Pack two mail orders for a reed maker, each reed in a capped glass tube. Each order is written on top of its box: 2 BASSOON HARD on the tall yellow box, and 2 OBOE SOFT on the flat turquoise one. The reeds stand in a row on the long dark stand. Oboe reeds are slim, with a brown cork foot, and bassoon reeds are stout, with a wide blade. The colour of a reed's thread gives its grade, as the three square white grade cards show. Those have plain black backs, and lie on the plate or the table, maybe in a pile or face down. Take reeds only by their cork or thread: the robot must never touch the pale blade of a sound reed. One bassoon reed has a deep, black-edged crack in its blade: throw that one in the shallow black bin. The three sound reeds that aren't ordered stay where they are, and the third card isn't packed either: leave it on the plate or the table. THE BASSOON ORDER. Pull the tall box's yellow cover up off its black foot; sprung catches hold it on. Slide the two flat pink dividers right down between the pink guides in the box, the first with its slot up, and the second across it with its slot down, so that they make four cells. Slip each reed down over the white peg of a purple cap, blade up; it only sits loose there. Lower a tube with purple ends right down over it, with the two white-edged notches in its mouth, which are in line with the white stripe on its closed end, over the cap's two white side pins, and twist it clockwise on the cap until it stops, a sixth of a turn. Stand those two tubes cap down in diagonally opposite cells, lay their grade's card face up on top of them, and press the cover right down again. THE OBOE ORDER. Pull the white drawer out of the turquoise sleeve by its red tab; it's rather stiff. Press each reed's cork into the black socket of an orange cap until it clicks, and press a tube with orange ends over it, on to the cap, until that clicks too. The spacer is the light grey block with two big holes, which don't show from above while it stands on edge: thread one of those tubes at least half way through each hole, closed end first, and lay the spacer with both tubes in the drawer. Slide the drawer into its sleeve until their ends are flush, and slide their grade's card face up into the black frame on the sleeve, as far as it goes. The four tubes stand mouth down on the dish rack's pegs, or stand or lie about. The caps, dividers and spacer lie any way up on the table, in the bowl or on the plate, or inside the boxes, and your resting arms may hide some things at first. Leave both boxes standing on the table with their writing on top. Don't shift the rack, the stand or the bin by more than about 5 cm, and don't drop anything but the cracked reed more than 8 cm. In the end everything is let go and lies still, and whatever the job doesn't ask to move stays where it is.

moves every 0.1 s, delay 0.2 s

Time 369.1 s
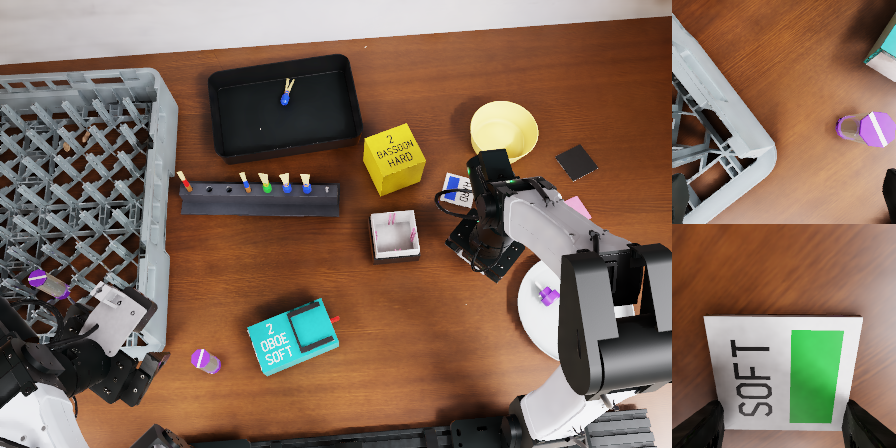C569 R553729324500600500577500436055 L428693285525587542584501446092

R500501497499500500495
R500501497499500500495
R500501497499500500505
R500501497
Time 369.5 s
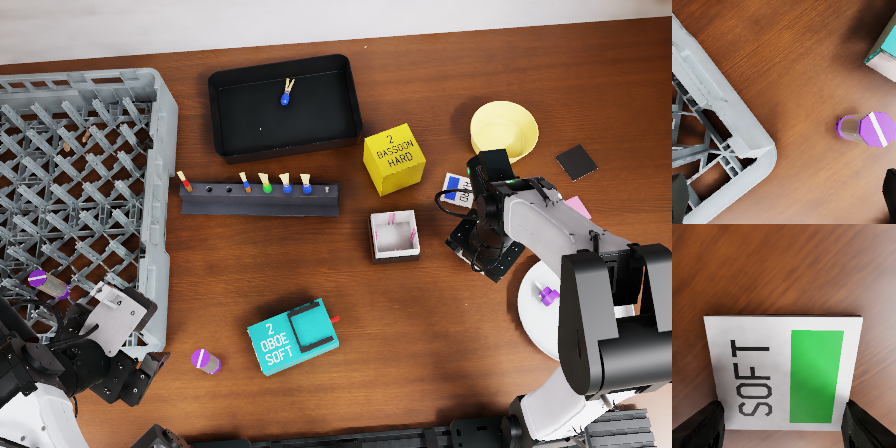C569 R553729324500600500577500436055 L428693285525587542584501446092

R500501497
R500501497
R500501497
R500501497
R500501497
R499484503501500501500
R498467509504499501500
R490458509505492501500
R482452514509484501500
R477456513509477501500
R476463509507473501500
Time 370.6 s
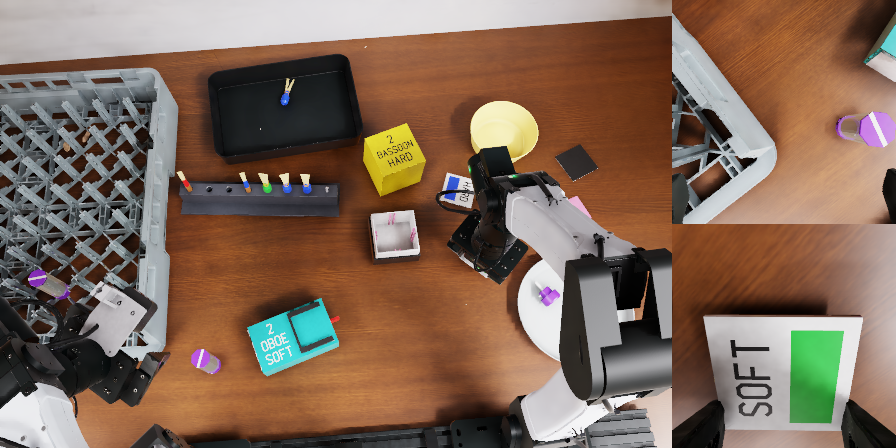C569 R552723322501600497579498439055 L428693285525587542584501446092

R478469507506472500500
R479471506506471500500
R478469507507470501500
R477468508507469501500
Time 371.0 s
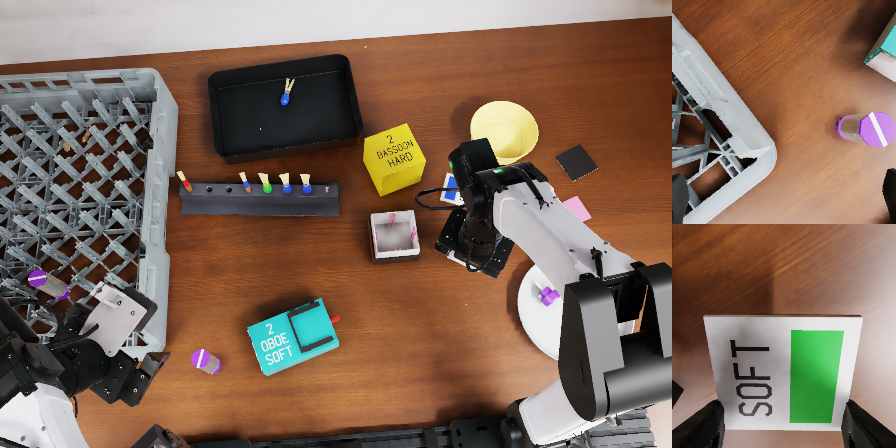C569 R546718320502600496592497460055 L428693285525587542584501446092

R475468508508469501500
R475468507507469502500
R476469505507469502500
R475469505507469502500
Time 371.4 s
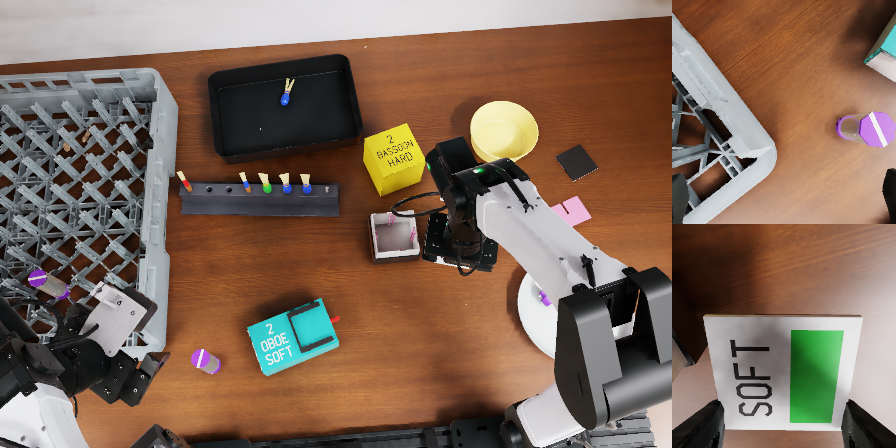C569 R540714319503600497599496488055 L428693285525587542584501446092

R475470503507469502500
R475471502507469502500
R476471501507469502500
R475471501506469503500
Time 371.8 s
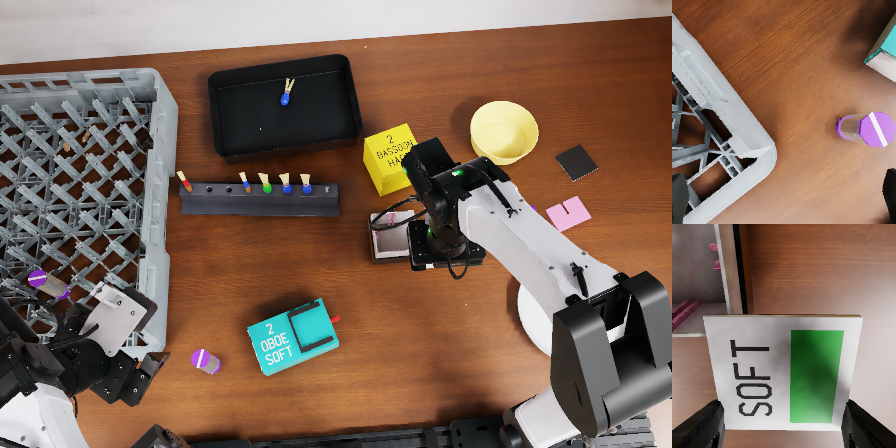C569 R534711317504600497599496516055 L428693285525587542584501446092

R475471500506469503500
R475472500506469503500
R475473498506469503500
R475474498506469503500
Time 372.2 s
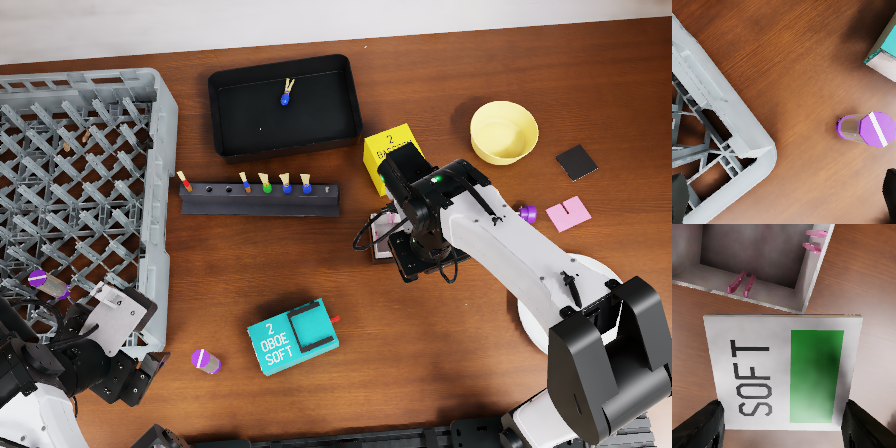C569 R528708315505600498590496544055 L428693285525587542584501446092

R475474496506469503500
R476474496505469503500
R476475495505469503500
R476476495505469503500
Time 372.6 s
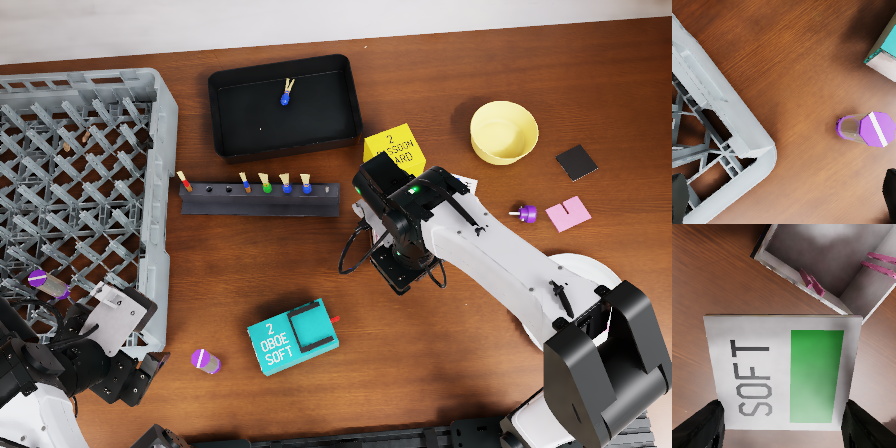C569 R522706312506600500574495568055 L428693285525587542584501446092

R476478494504469503500
R476478493504469503500
R476480493503469503500
R476482491503469503500
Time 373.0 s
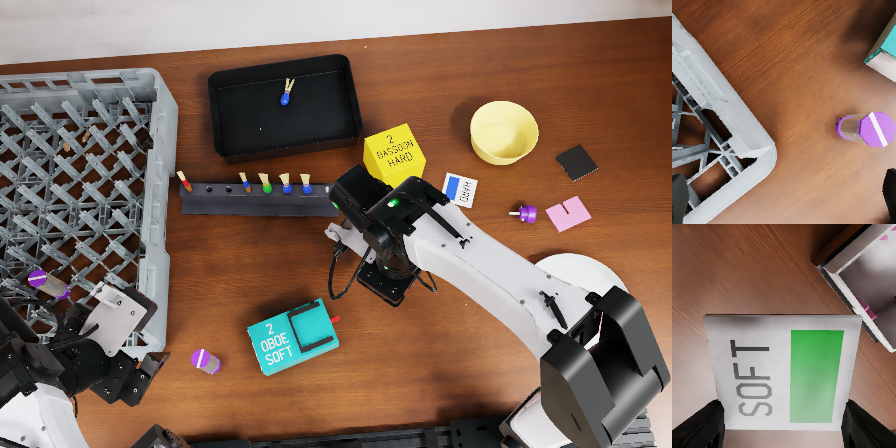C569 R517704308507600502551495586055 L428693285525587542584501446092

R476485491503469502500
R476487491502469502500
R476491491502469502500
R476495490501469501500
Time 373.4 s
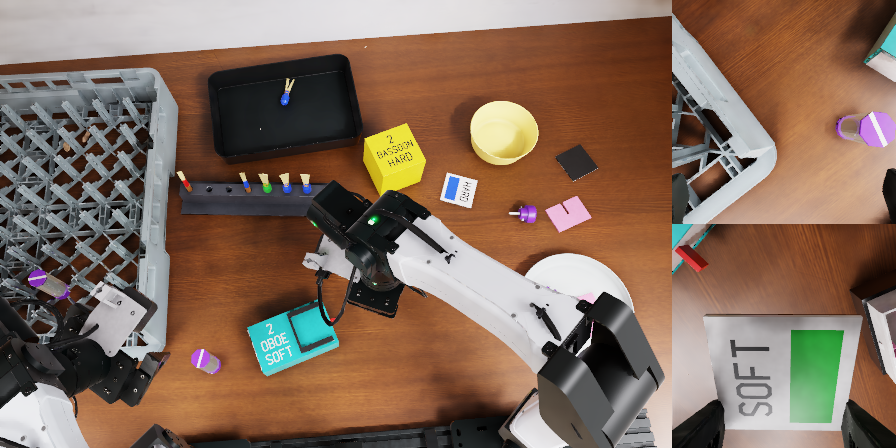C569 R511703304506600504525495597055 L428693285525587542584501446092

R478503490500471500500
R480507492500475501500
R482508494500479501500
R489504494500485500500
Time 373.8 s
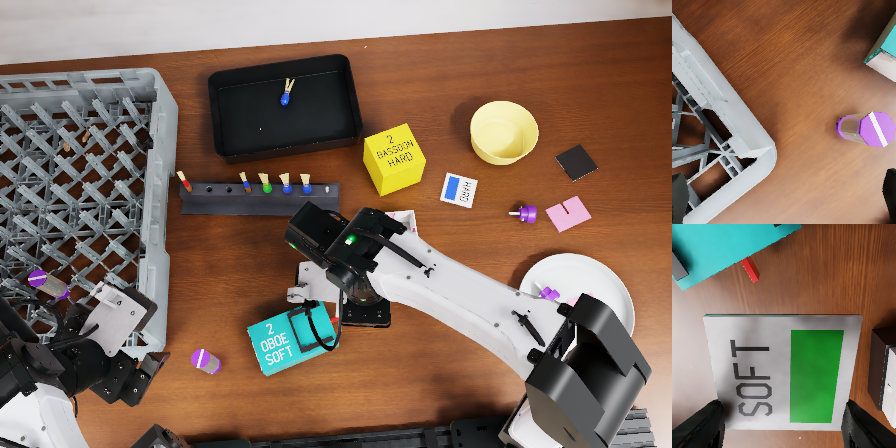C569 R506705301507600505499495600055 L428693285525587542584501446092

R494506495499489500500
R496507497500493501500
R496508496500494501500
R497507496499495500500
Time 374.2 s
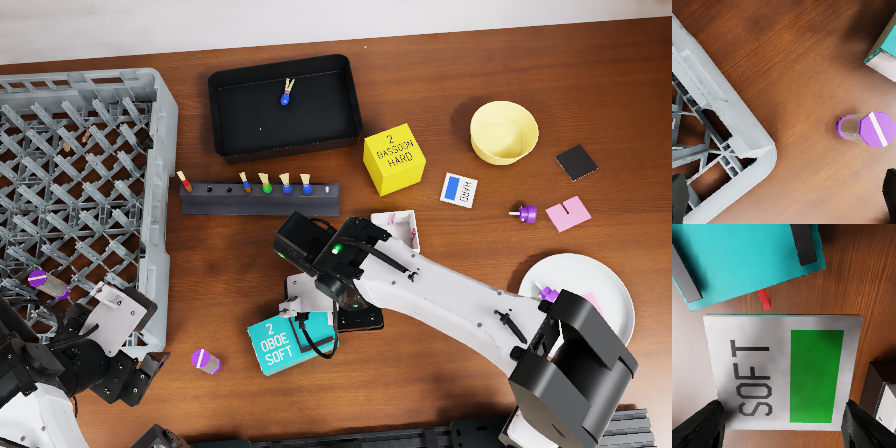C569 R504708300506600506489495599055 L428693285525587542584501446092

R496506496499495500500
R496506496499495501500
R496506496499495501500
R496503496499496501500
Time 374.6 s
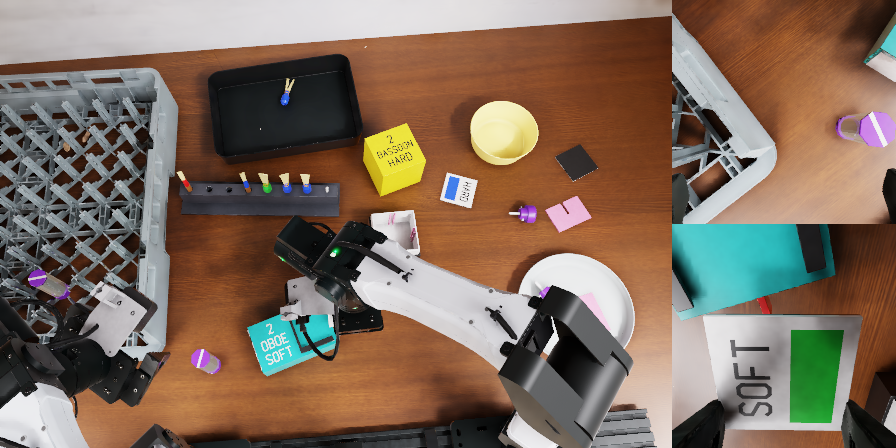C569 R504712300507600505488496599055 L428693285525587542584501446092

R496501496499496501500
R496498496500496501500
R495498496500496501500
R495497497500496501500
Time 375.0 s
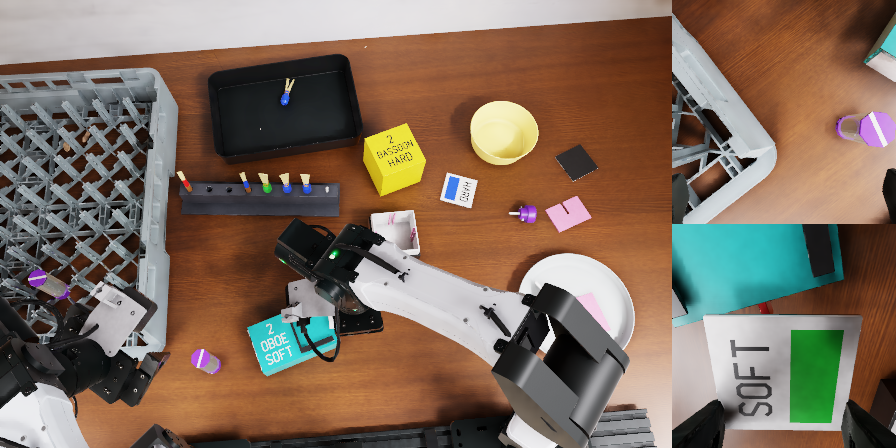C569 R504713300508600505487496599055 L428693285525587542584501446092

R495497497500497502500
R496497498500497502500
R497497499
R498497499
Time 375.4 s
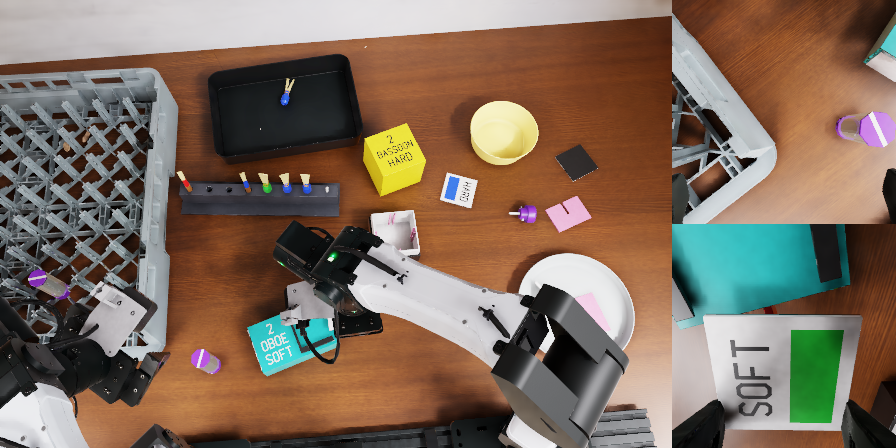C569 R503713300507600505485496599055 L428693285525587542584501446092

R498497499
R498497499
R499498500
R499498500
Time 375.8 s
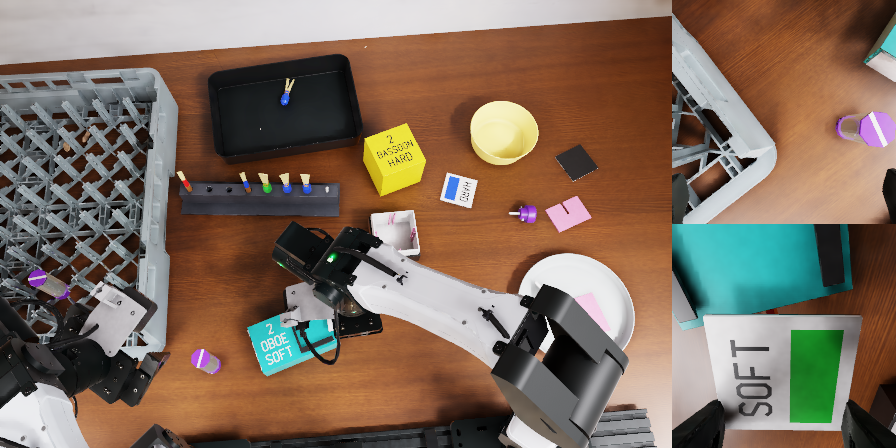C569 R503713300507600505483496599055 L428693285525587542584501446092

R499498500
R500498500
R500498500
R500498500
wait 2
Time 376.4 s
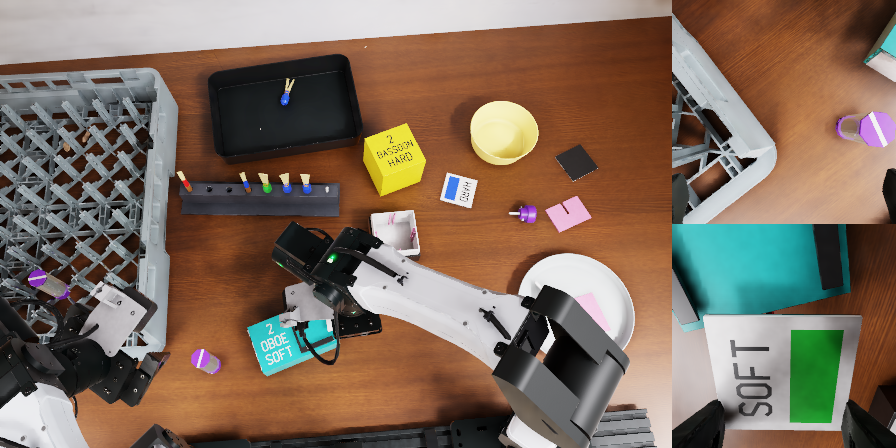C569 R503713300506600506483495599055 L428693285525587542584501446092

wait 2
R500501500499501500500
R500503500499501501500
R500504500
R501505500
R501505500
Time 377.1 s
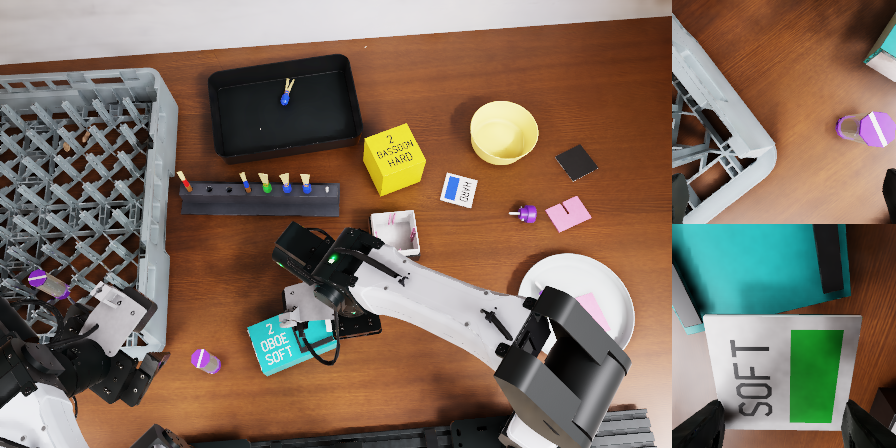C569 R502713299505600505483496599055 L428693285525587542584501446092

R501505500
R501505500
R501506500
R501506501
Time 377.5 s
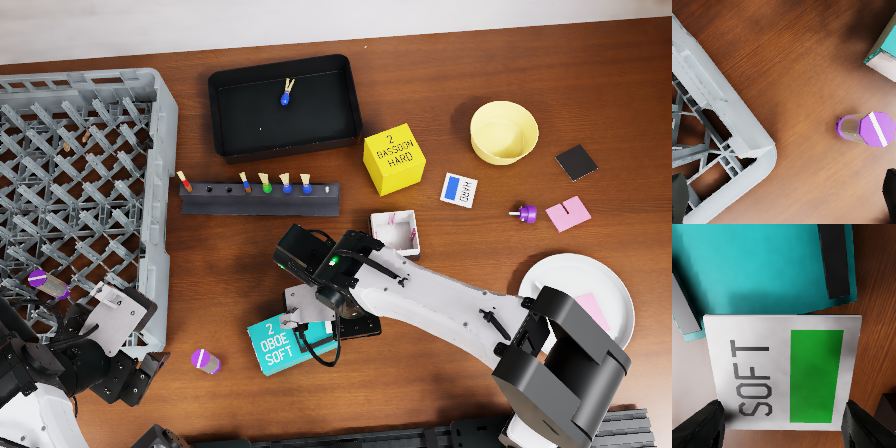C569 R502714299505600505483496599055 L428693285525587542584501446092

R501506501
R502505500
R502506500
R502505498
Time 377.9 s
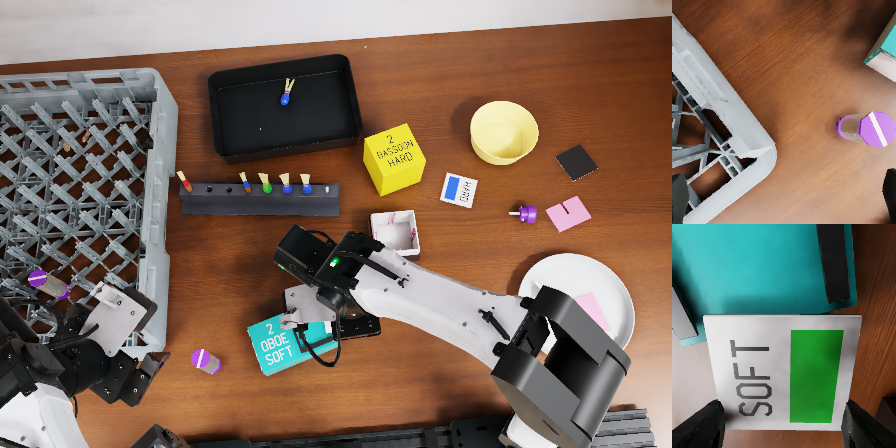C569 R502715299504600505484495599055 L428693285525587542584501446092

R502504497
R502504497499500499500
R502503496499499499500
R501502497499497499500
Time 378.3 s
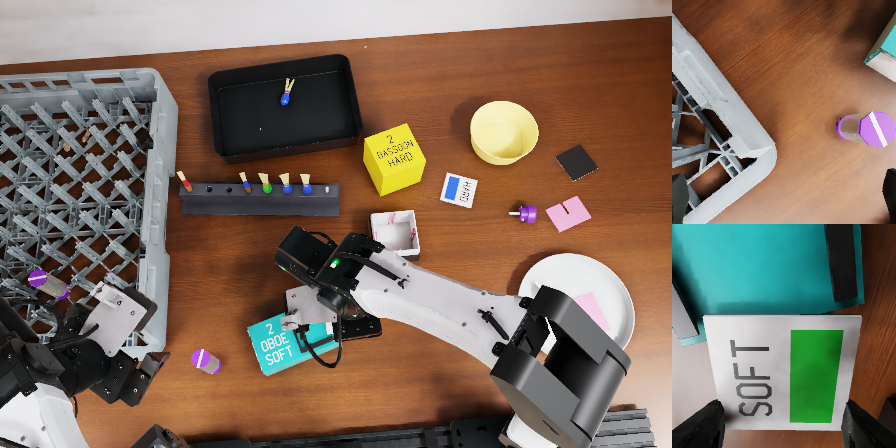C569 R503716299505600505483496599055 L428693285525587542584501446092

R500501497499495499500
R500501498498495500500
R500501498497495500500
R500502499495496500500
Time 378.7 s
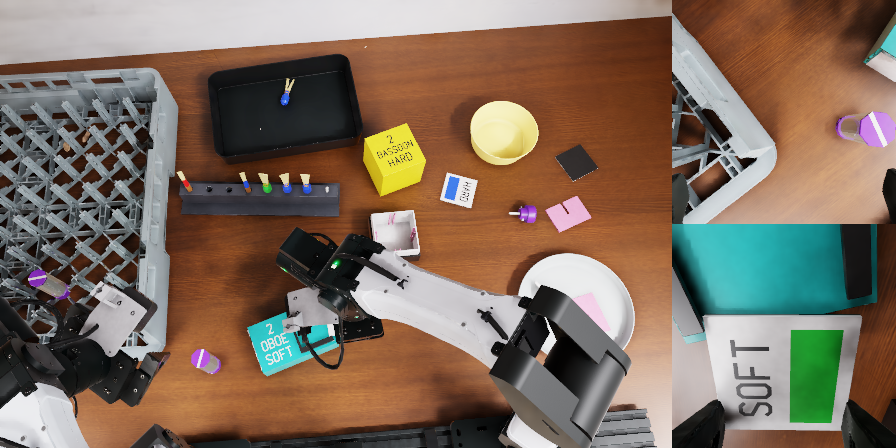C569 R503716298505600504481497598055 L428693285525587542584501446092

R500502499494497500500
R499502501494497500500
R499502502494497499500
R498502504496496499500
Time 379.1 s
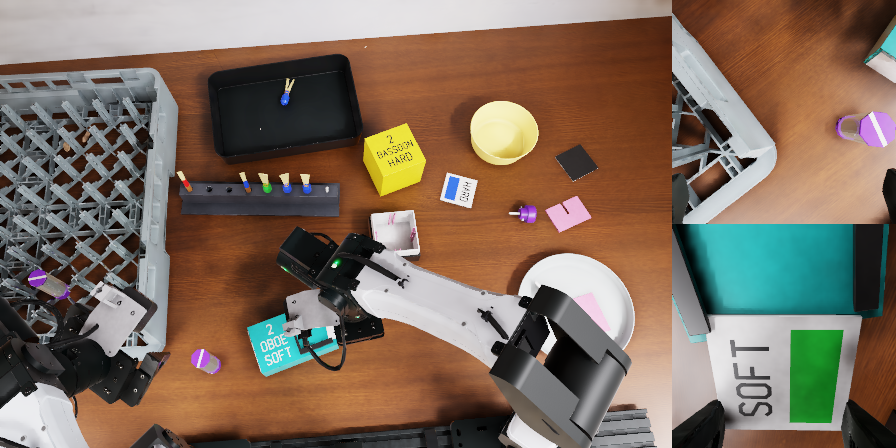C569 R503716297503600501477500597055 L428693285525587542584501446092

R495502506498494499500
R494501507499493499500
R493501507499492499500
R492500507499492499500
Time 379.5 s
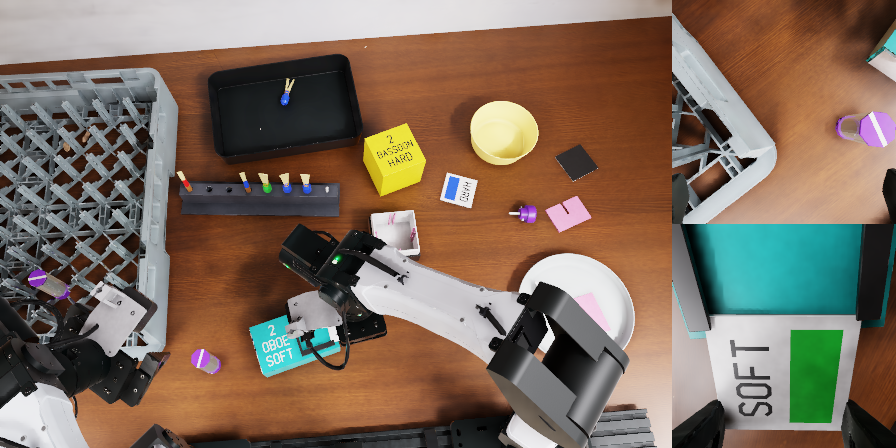C569 R503717297504600499472502596055 L428693285525587542584501446092

R492500506500493499500
R491500506501493500500
R490501506502494501500
R489501505502495501500
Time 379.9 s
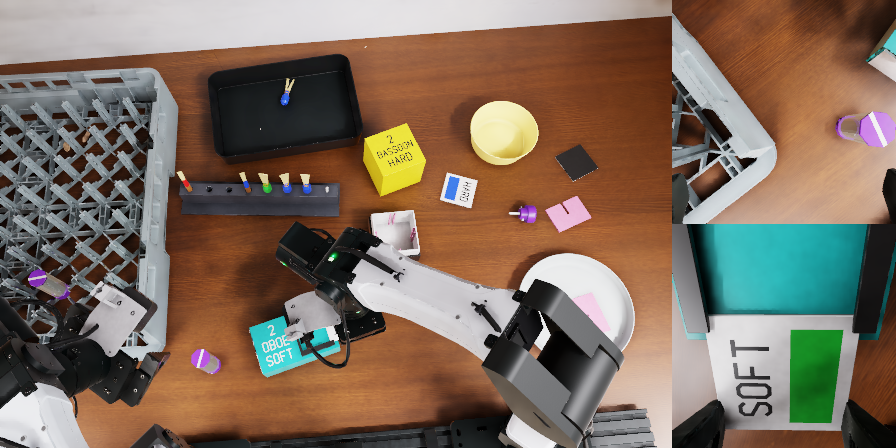C569 R502716298504600499465502594055 L428693285525587542584501446092

R488501503501496501500
R487501502501497502500
R486501502500498503500
R488501502
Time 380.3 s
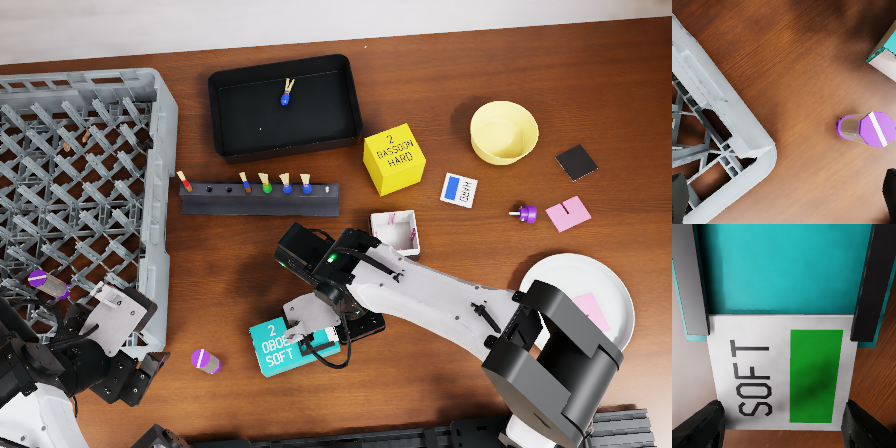C569 R501716298503600500462501592055 L428693285525587542584501446092

R490501501
R490501501
R491501501
R492501501
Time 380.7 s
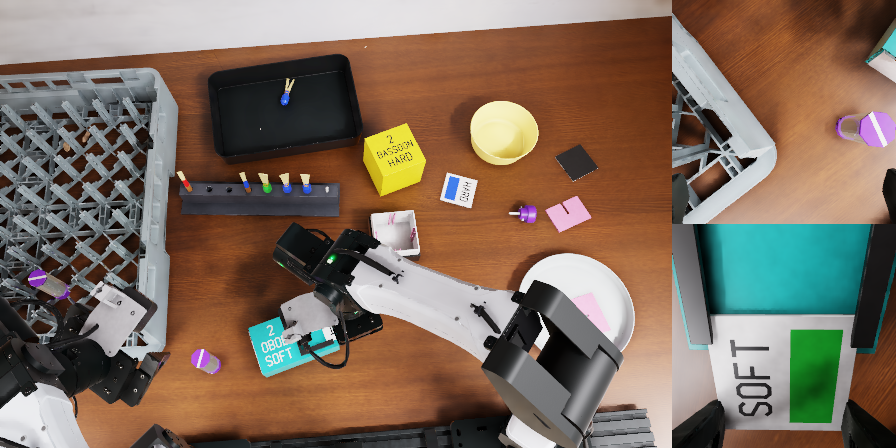C569 R500717298501600500462501592055 L428693285525587542584501446092

R494501501
R497500501
hold
hold
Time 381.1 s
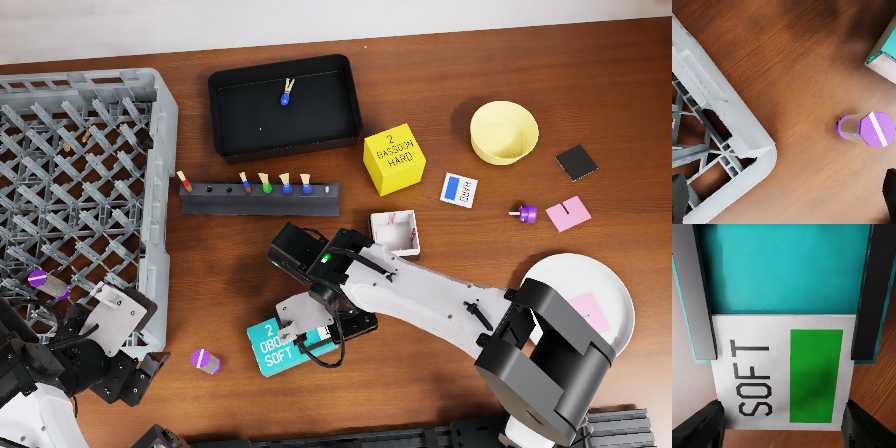C569 R498717298501600499461501592055 L428693285525587542584501446092

hold
R500500500500500500514
R500500500500500499509
hold
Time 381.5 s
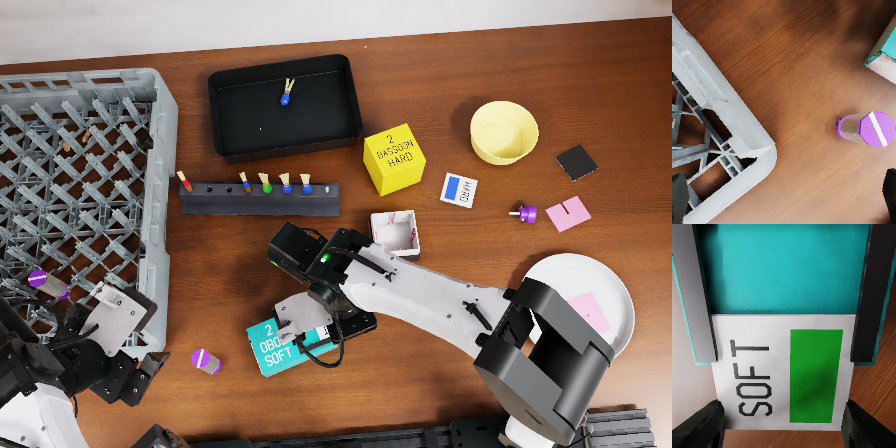C569 R498717298500600499461501592059 L428693285525587542584501446092

R502502500
R503502499
R503502500
R503501500
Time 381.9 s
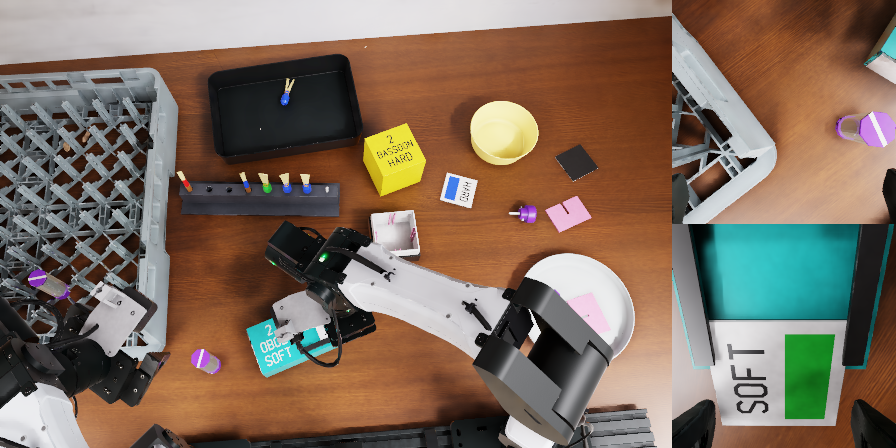C569 R497717298500600499461500592064 L428693285525587542584501446092

R507503503
R511504505
R516505506
R516505505500501500500
R517505504
R516503503
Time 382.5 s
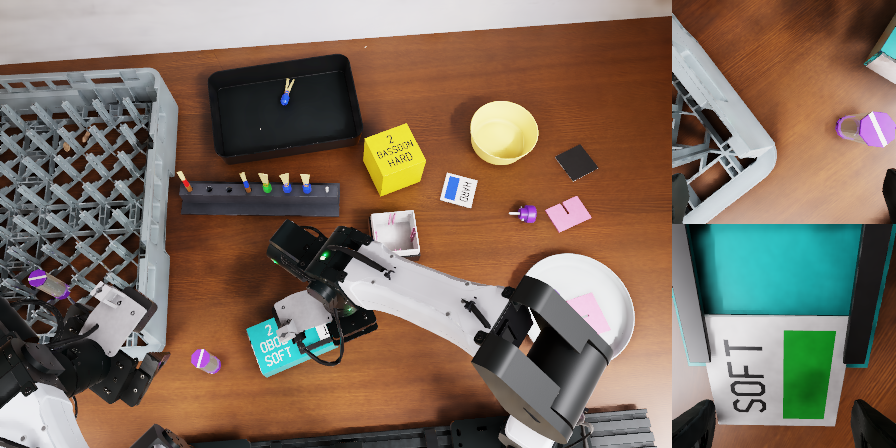C569 R499718299500600499460501592064 L428693285525587542584501446092

R515501503
R515500504
R515498504
R513497503
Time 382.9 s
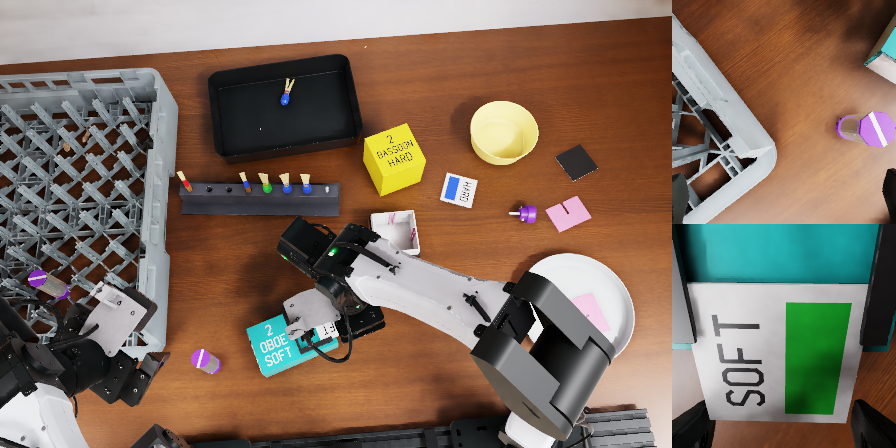C569 R501720300501600498460502592064 L428693285525587542584501446092

R510496502
R507497501
R507497501
R507497501
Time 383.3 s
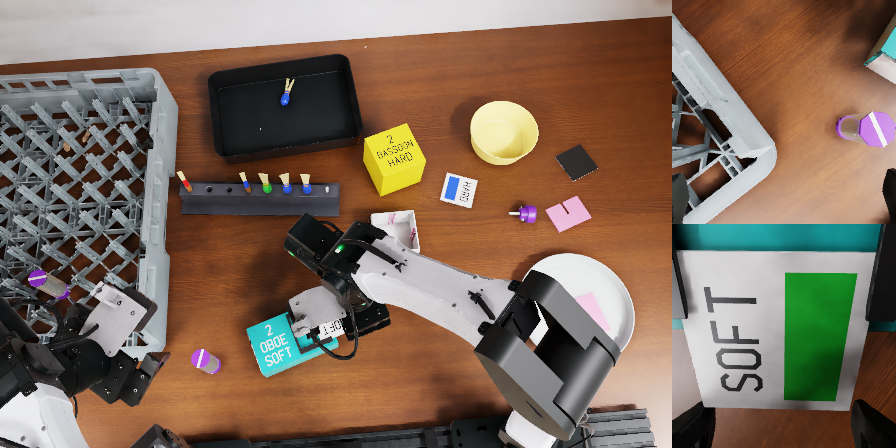C569 R503720301501600498459502591064 L428693285525587542584501446092

R506497501
R503498500
hold
hold
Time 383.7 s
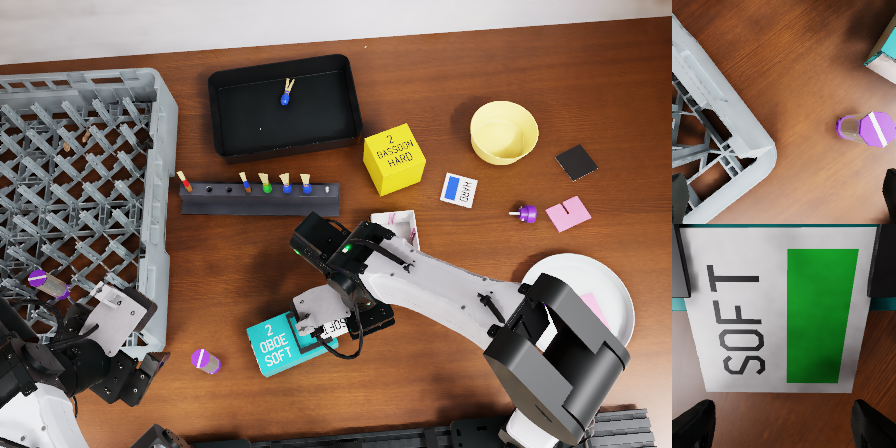C569 R504719301500600499460501592064 L428693285525587542584501446092

hold
R500500500500500500495
R500500500500500500495
R500500500500500500490
R500500500500500500490
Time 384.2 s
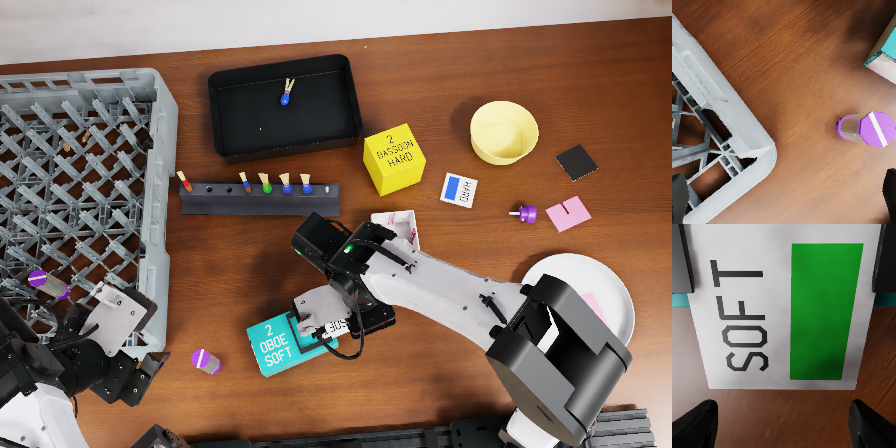C569 R505719301500600499460501592060 L428693285525587542584501446092

R500500500500500500490
R500500500500500500490
R500500500500500500490
R500500500500500500490
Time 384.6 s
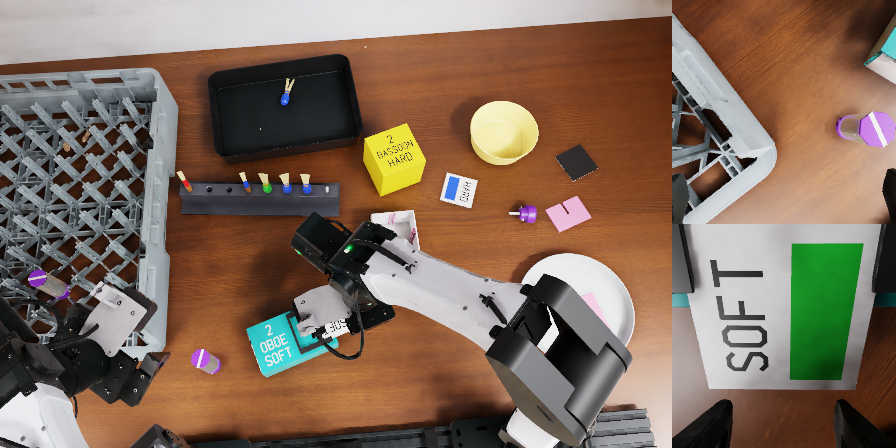C569 R505719301500600499460501592044 L428693285525587542584501446092

R500500500500500500490
R500500500500500500493
hold
hold
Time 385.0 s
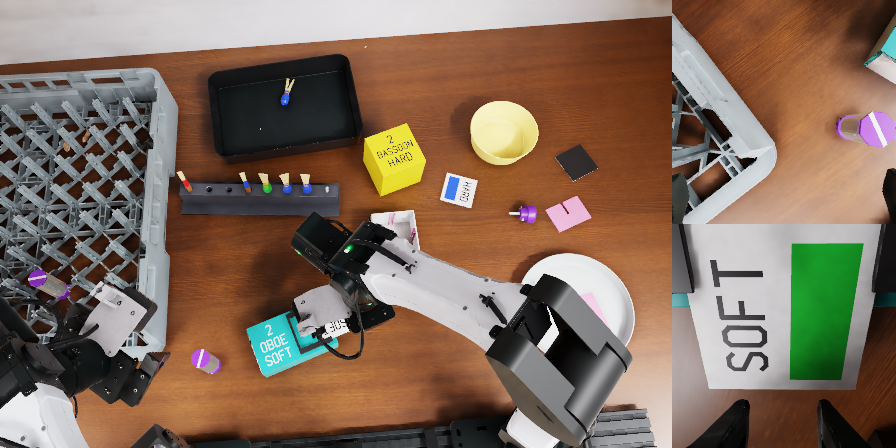C569 R505719301500600499460501592031 L428693285525587542584501446092

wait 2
R498500499
R497499498
R494499497
R492500497
R488499495
R483498493
R480498493
R478498494
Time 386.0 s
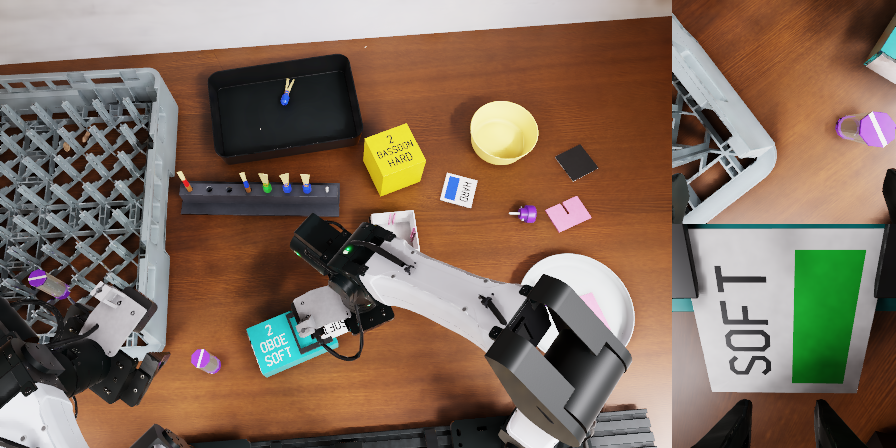C569 R504719300500600499460501592031 L428693285525587542584501446092

R482499497
R484502496
R485502496
R484502495
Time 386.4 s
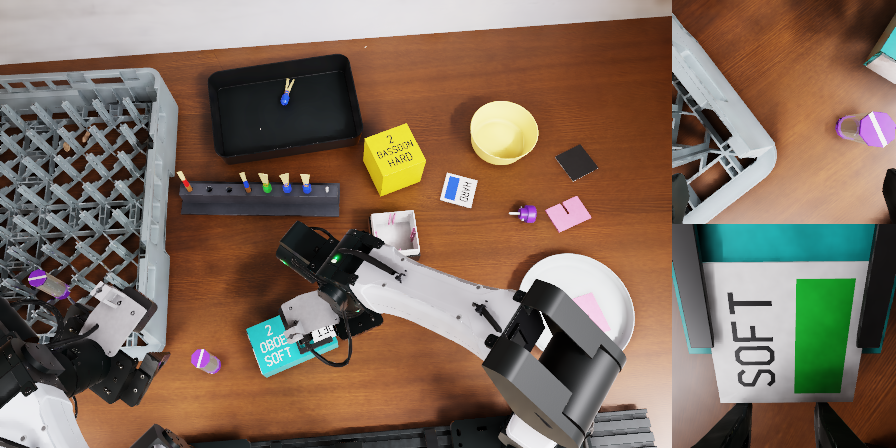C569 R499718299498600501460499592031 L428693285525587542584501446092

R484501495
R485502495
R485502494
R487502495
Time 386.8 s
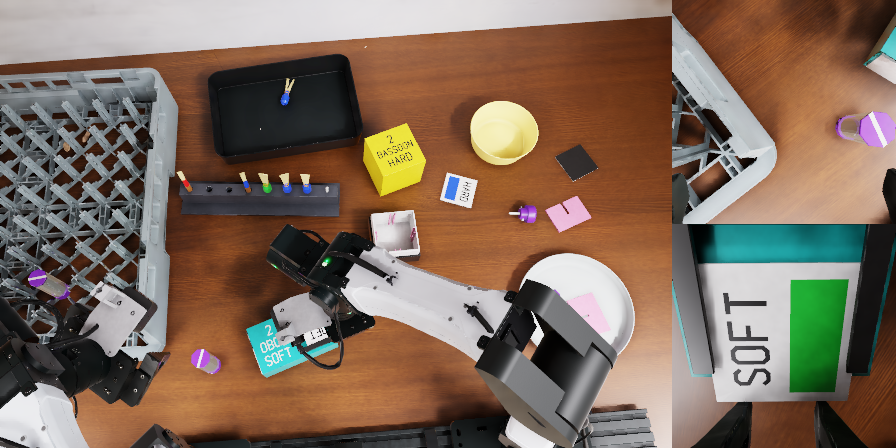C569 R496717298498600501460498592031 L428693285525587542584501446092

R489503496
R492503497
R493503497
R493503497
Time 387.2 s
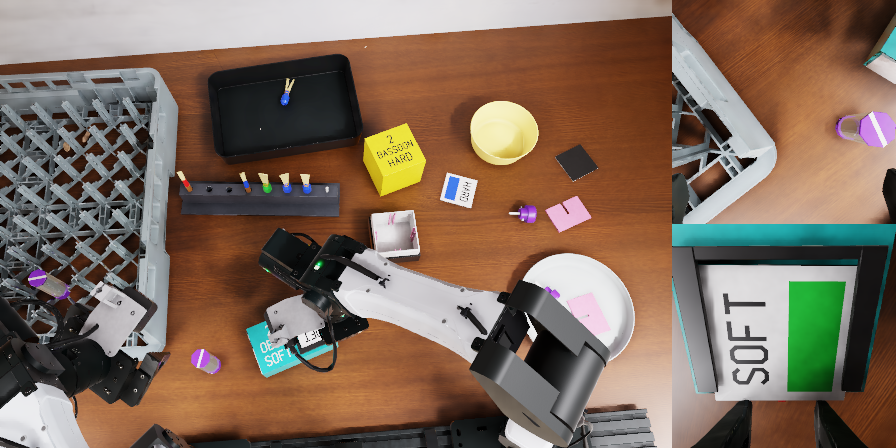C569 R495717297498600501460498592031 L428693285525587542584501446092

R493503497
R494503498
R496503498
R498502499
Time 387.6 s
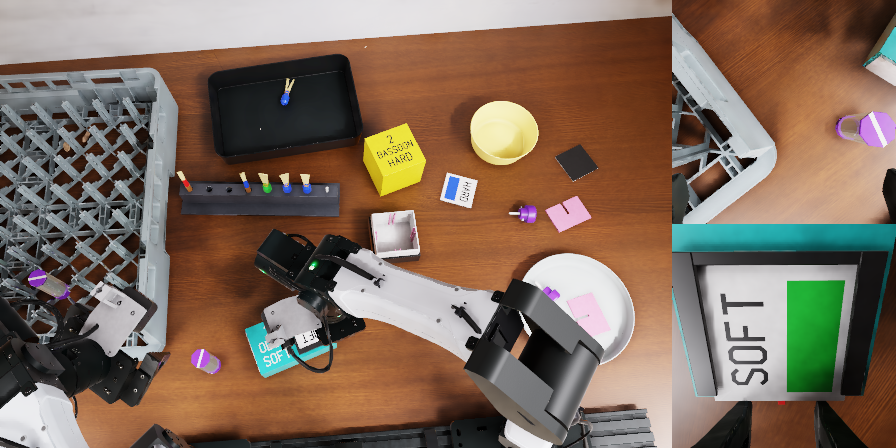C569 R493717297499600500461499592031 L428693285525587542584501446092

hold
hold
hold
R499499500500499500517 L500500500500500500460
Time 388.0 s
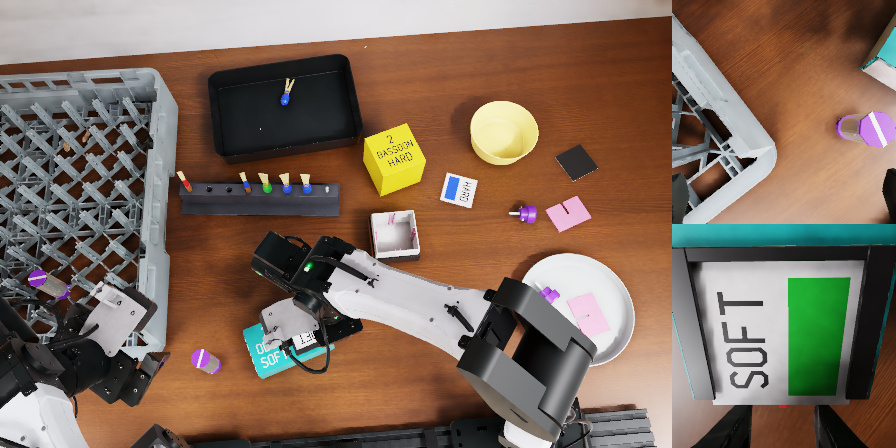C569 R493718297500600500461500592031 L428693285525587542584501446092

R499499500500499500517 L500500500500500500460
R500500499500499500509 L500500500500500500462
L500500500500500500480
L500500500500500500491
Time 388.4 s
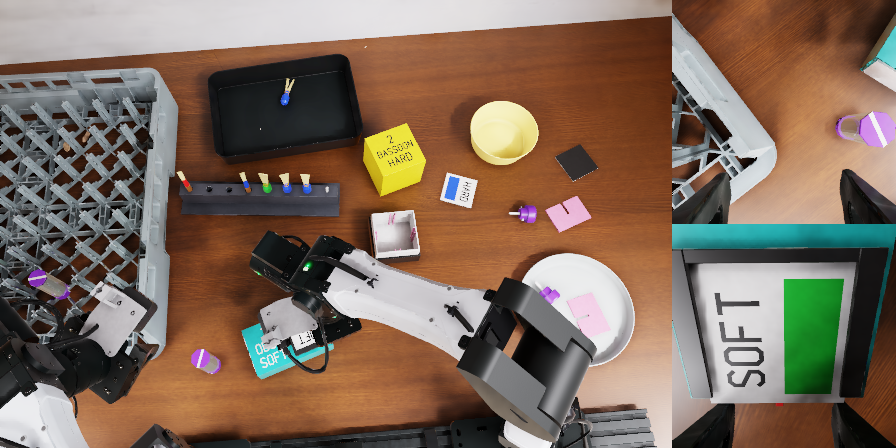C569 R493718297500600500461500592047 L428693285525587542584501446041

hold
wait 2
R509489505500500500500 L496500511499498503500
R517478511501501501500 L491499522498496506500
R514477512 L491499519498495506500
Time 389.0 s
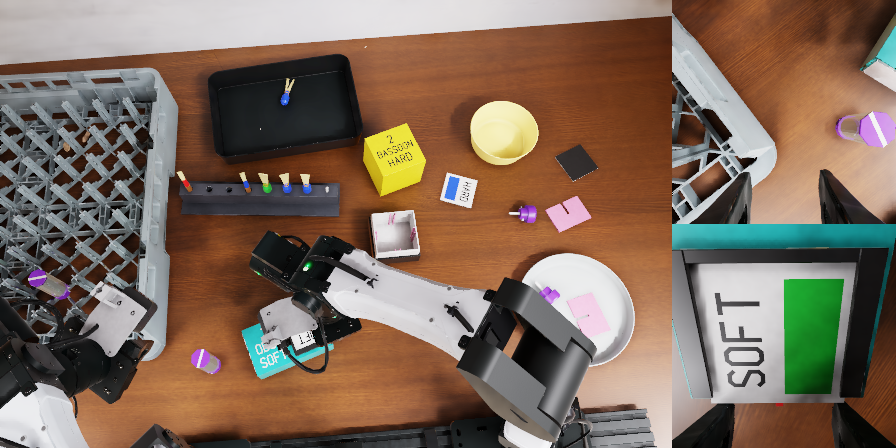C569 R493718296501600500460501592047 L427693285525587542584502446033

R515470518504502505500 L492501524498491507500
R519468518504502504500 L493503532499490509500
R515473516503501504500 L495502525499490507500
R521480519503505503500 L497504520498488505500
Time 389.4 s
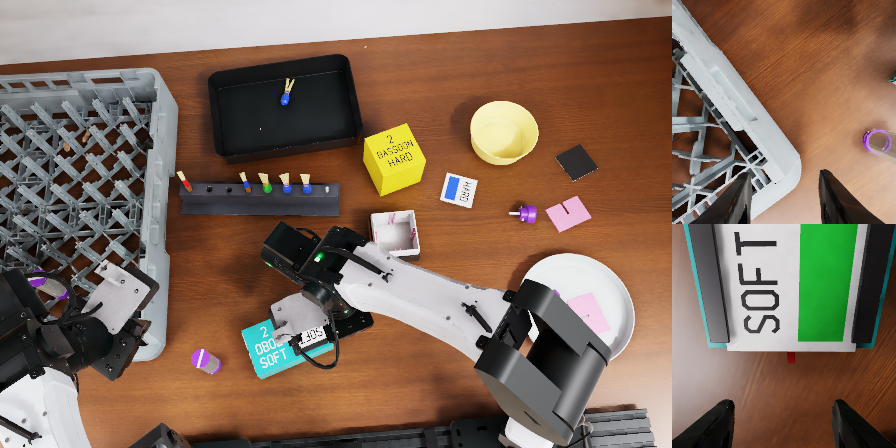C569 R499713298502600498462502592047 L426693295517588543585510447033

R529486522502509502500 L498504524501488506500
R539488524502513501500 L501505528503489506500
R543489523502515500500 L504508527503487504500
R546492520501516500500 L507512525503487503500
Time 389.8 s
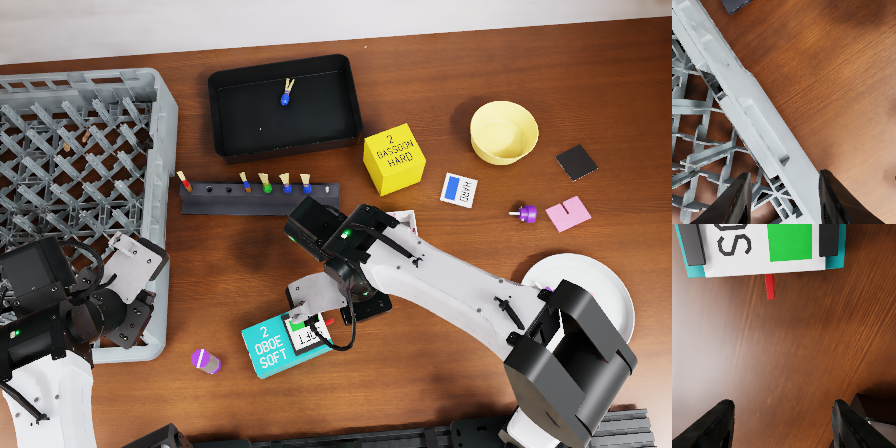C569 R506709305500600500470500595047 L426693305508588548587517454033

R543494518501515500500 L508515520502487502500
R545495516501515500500 L511516519502487501500
R546495514501516500500 L513515521504487500500
R543496511501515499500 L512515518503488500500
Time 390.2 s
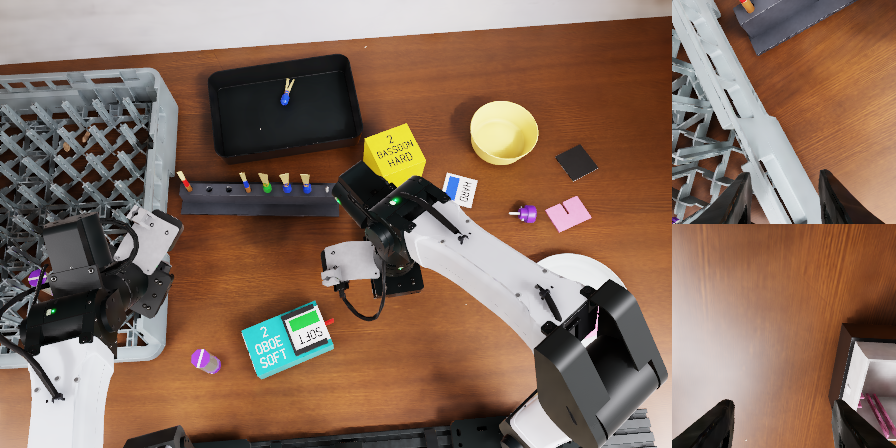C569 R518707312499600500487500599047 L430694315502584555590523462033

R543497508501515499500 L514516516504488499500
R546498505501516499500 L516515517505488498500
R545498504501516499500 L516515514505489498500
R545497502501516500500 L518516513505488497500
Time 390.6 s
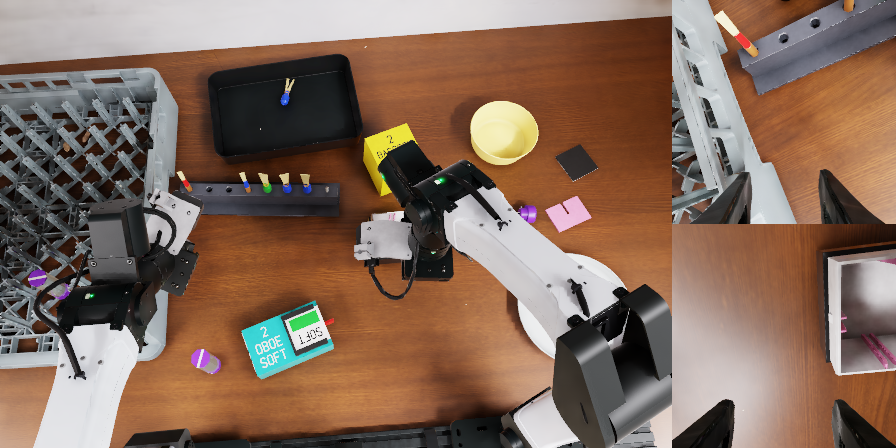C569 R531707316500600500505500600047 L437696324499578563592524470033

R546498501501517500500 L522516513506488496500
R542498499501516500500 L519516510505489496500
R542498496502516500500 L521517508505489495500
R544498494502517500500 L525517508506489494500
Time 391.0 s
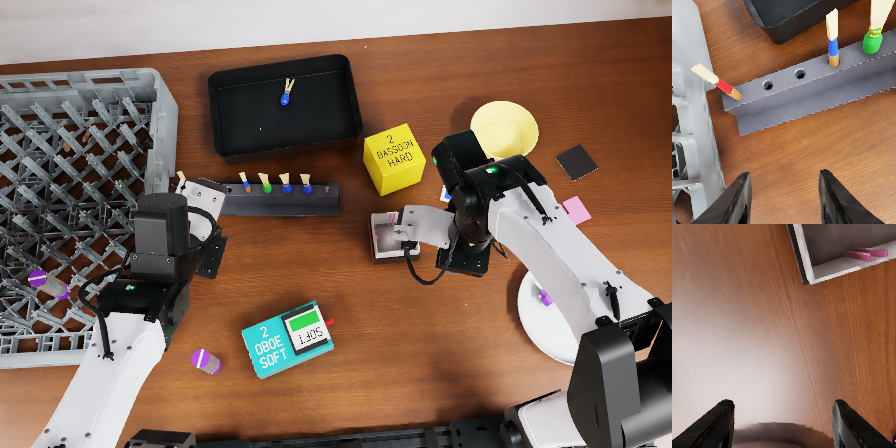C569 R544706319500600501524500597047 L446698331499572569595522478033

R539498494502516500500 L522516505504490495500
R539499492502516499500 L523518502504489494500
R541500489502518499500 L527517503507489493500
R537500489503516499500 L523517500505490494500
